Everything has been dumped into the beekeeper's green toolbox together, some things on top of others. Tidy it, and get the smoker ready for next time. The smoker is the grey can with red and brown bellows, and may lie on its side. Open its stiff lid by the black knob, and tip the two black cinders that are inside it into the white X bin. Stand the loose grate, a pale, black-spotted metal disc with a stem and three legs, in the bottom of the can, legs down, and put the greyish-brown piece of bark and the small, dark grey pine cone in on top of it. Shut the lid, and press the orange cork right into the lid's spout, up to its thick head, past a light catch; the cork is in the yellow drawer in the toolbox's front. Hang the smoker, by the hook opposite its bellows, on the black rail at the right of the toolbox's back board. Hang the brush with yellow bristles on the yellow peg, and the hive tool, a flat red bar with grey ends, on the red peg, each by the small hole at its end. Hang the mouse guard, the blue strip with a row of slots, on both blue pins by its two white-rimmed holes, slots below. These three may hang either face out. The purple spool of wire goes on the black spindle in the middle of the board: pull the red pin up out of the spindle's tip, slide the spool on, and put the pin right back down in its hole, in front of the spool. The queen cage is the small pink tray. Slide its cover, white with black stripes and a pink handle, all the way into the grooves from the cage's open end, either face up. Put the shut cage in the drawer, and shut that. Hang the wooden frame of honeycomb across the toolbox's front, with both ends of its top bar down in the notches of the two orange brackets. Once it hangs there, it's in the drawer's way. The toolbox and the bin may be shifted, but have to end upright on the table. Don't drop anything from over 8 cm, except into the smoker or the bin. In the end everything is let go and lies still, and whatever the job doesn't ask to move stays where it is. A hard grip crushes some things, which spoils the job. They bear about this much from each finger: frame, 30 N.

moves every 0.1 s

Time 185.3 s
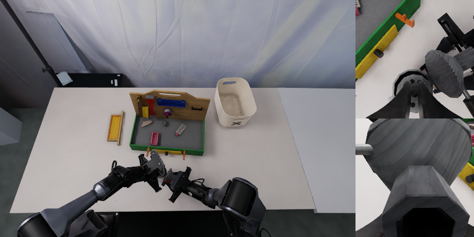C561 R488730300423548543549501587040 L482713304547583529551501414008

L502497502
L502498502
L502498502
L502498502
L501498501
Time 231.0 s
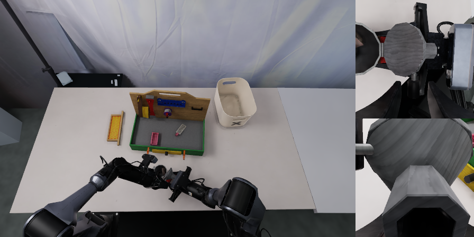C561 R488730300424548543550501587040 L487709288571570488563430465032

L500501502
L500501502
L500501503
L500500502
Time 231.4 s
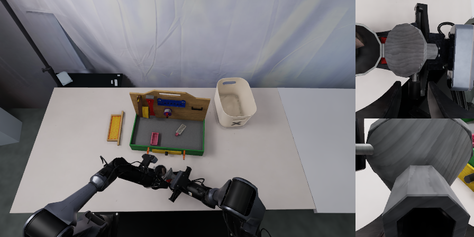C561 R488730300424548543550501587040 L487709289571570489563431465032

hold
hold
hold
L500500500500501500468
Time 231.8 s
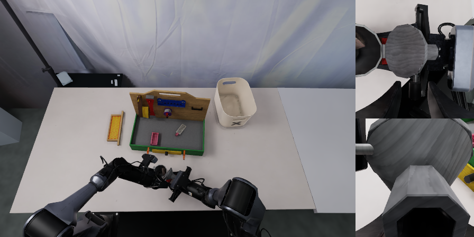C561 R488730300424548543550501587040 L487709289571570489563431465026

L500500500500501500468
L500500500500501500482
L500500501500500500487
L500500501500500500487
L500500500500500500487
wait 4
L498499502
L496499503
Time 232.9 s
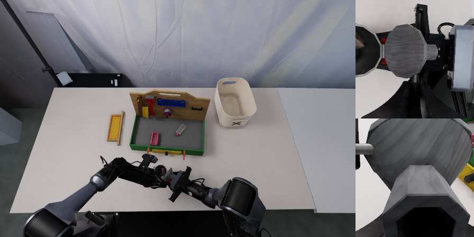C561 R488730300424548543550501587040 L487709289571570489563431465014

L493498505
L489498507
L485500509
L483502510
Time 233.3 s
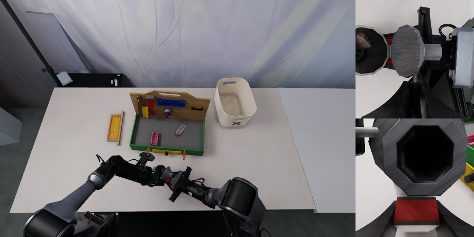C561 R488730300424548543550501587040 L484709291572569489562430465014

L482505511
L482507511
L483511510
L484513510
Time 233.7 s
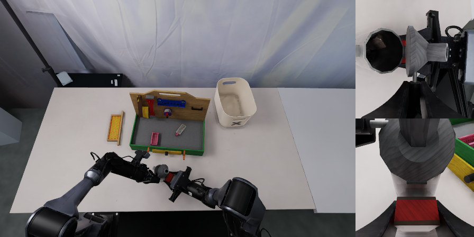C561 R488730300424548543550502587040 L479710294572569488562429465014

L487515508
L489516507
L491514505
L494513503
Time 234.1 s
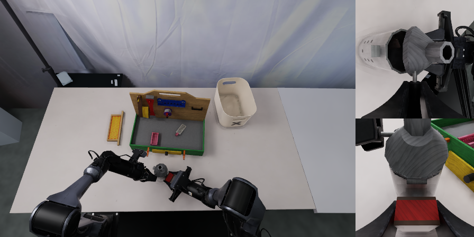C561 R489730300424548543550502586040 L475714296571569488562430465014

L496512502
L497511502
L498509501
L498507500
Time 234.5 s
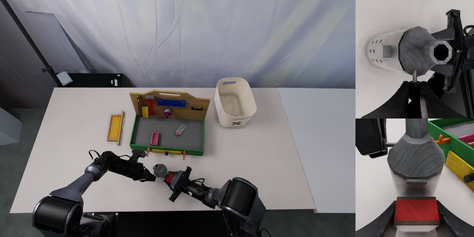C561 R489730301424548544550502586040 L474717297570570489563431465014

L499506500
L499504500
L500503499
L499503500
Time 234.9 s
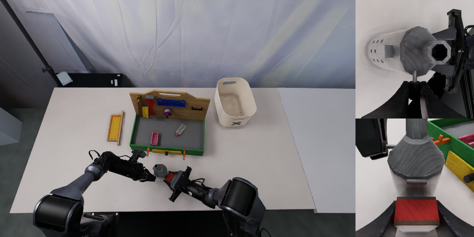C561 R489730301424548543550501586040 L474718297571570489563430465014

L499503500
L499503500
L499503500
L499503500
L499503500
L499502500
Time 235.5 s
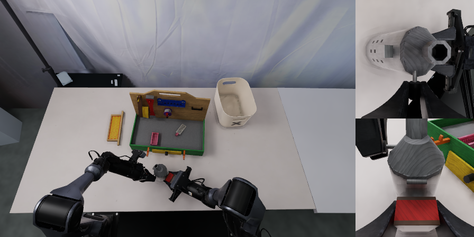C561 R489730300424548543550501587040 L474718296571569489562430465014

L499502500
L500502500
L500502500
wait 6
L500501499500501501521
L500501499500501501521
L500501499500500500516
L501497497
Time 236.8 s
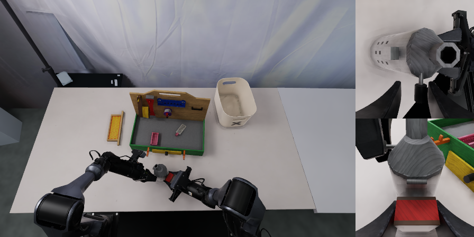C561 R489730300424548543550501586040 L473720297570571490564432465033

L501497497
L501496498
L501496498
L498493499
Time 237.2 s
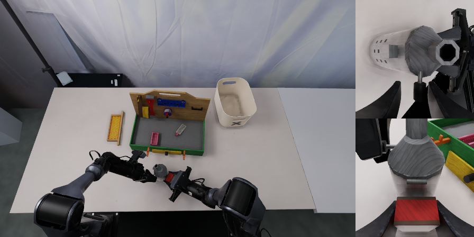C561 R489730300424548543550501586040 L473720297570570489563431465033

L494491501
L484486505
L475482509501500501500
R500495500 L467485516504498503500
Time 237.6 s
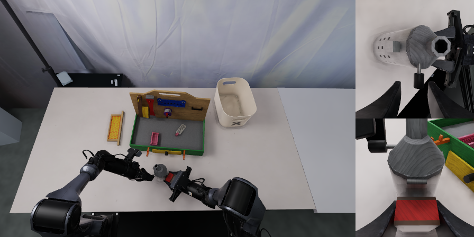C561 R489730300424548543550501586040 L468715298571570489563431465033

R500491500 L463490519506496505500
R500491500 L472495515505496504500
R502479504502501500490 L483500518508494506500
R504467509503503501490 L492503522511492507500
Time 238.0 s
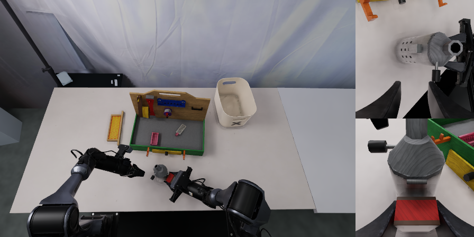C561 R490727300425551542550502586040 L460714302568573497568436464033

R512459516504506501490 L503506524513489508500
R518458521505509501490 L513509522513487508500
R519461523505510501490 L518508518511486506500
R524464523504512501490 L518507517511486505500
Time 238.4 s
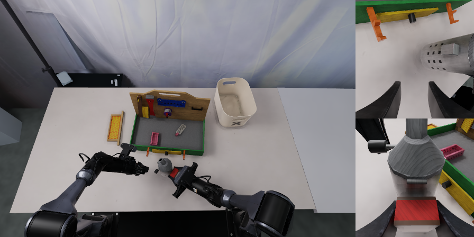C561 R495717304429551549557499582040 L464717307560579514577447464033

R528466523503513501490 L517506516511486504500
R530465523503514502490 L516506516511486504500
R534468522502515503490 L515506515512485504500
R536471520501515504490 L514505515512485505500
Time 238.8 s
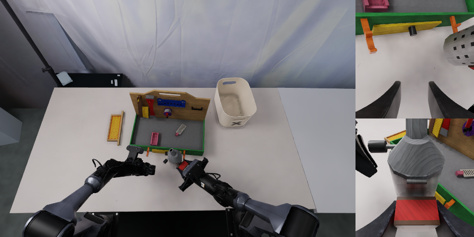C561 R506708310437550559568499573040 L471720310554579529583455467033

R536474518501515504490 L511505515512485505500
R539480516500516504490 L510504515513485505500
R541485516499517504490 L510505514513485506500
R537488514499515504490 L508506512512486506500
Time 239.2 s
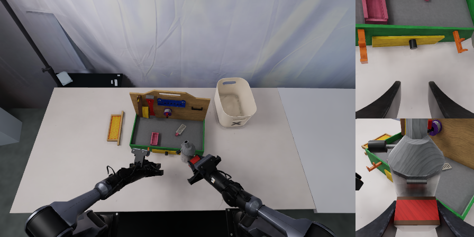C561 R518704315447550568580504560040 L476721313544577546590464474033

R537492514500515504490 L507507512512486506500
R539494515501516503490 L508507512513485505500
R535495514501515503490 L507505511512488505500
R536498514502516502490 L508503511513489505500
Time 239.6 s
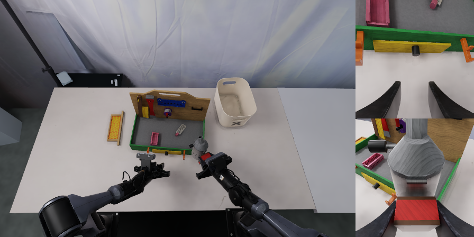C561 R530705319458551575589507545040 L480725314532574559595474481033

R538501514502516501490 L510502511514488505500
R537502514503515500490 L511501511514488503500
R534501513505514499490 L509501512512489502500
R529499511506512499490 L506500512509492501500
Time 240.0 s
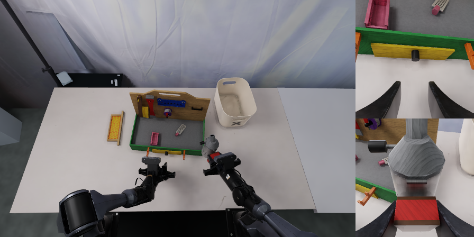C561 R541708321470552580595507531040 L483727316522568570597481487033

R525500510505510498490 L505500512507493500500
R522500510504509498490 L505499510506495500500
R518499509504507498490 L505499509506495500500
R514498508504506498490 L504498508505496500500
